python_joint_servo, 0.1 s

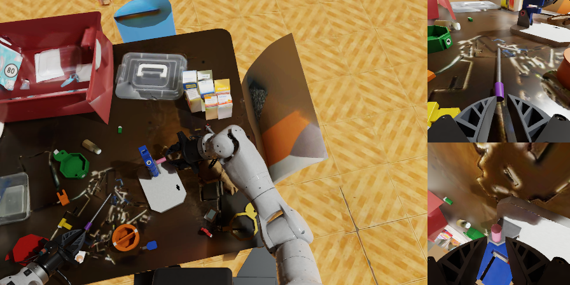R joints -52 -84 50 -59 155 19 -64, 465 132 84, 1 78 -63, -77 -39 -50, 24. L joints 92 1 -8 -87 -75 -55 -17, 217 421 27, 74 -44 -52, -48 -87 6, 23. Camera 69 -40 1194, 38 2 -92, 1 -100 -1
right.servo_j([-0.903, -1.473, 0.880, -1.022, 2.698, 0.334, -1.109])
right.gripper.move(0.024)
left.servo_j([1.608, 0.025, -0.137, -1.522, -1.308, -0.967, -0.292])
left.gripper.move(0.023)

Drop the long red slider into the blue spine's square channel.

right.gripper.move(0.023)
left.servo_j([1.440, 0.049, 0.052, -1.527, -1.324, -0.994, -0.315])
